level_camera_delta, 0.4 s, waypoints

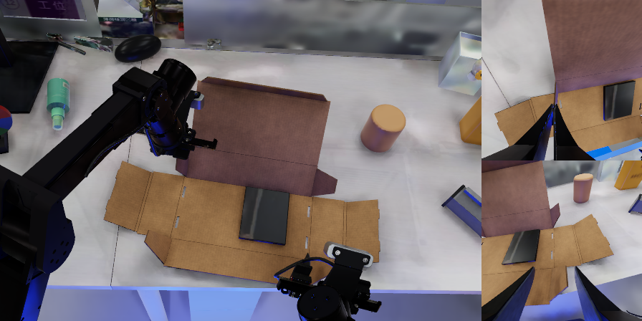R 207 785 256, 10 51 86, 97 14 -19, 59. L -62 774 470, 19 97 17, 95 -14 -29, 2. Camera 857, 6 86 51, 100 -7 0

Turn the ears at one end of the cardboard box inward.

R498513500502501503501 L500500500500500500498
